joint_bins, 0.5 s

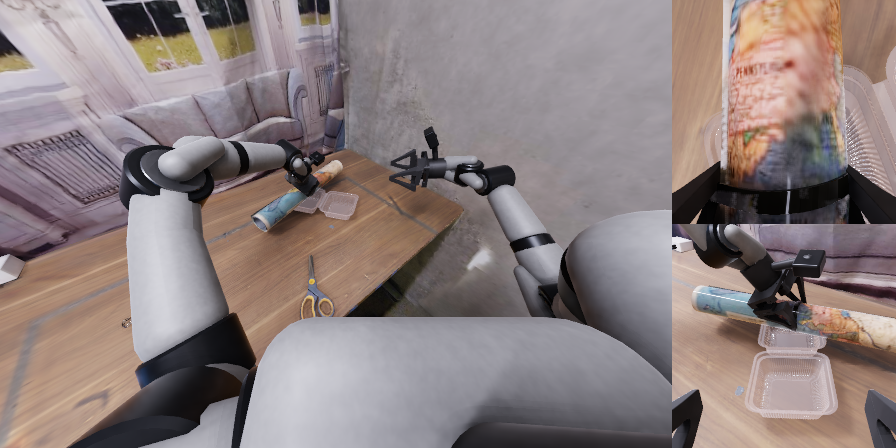R joints -14 37 3 -109 31 24 -71, 580 -119 212, 24 95 -19, 97 -24 0, 89. L joints 59 169 71 -78 111 36 -1, 678 169 83, 58 -8 -81, -54 -78 -31, 59. Torso joints 641. Base. Camera 63 58 501, 70 0 -71, 0 -100 1

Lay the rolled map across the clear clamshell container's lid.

128 128 128 128 128 128 128 253 128 128 128 128 129 127 128 255 128 128 128 128
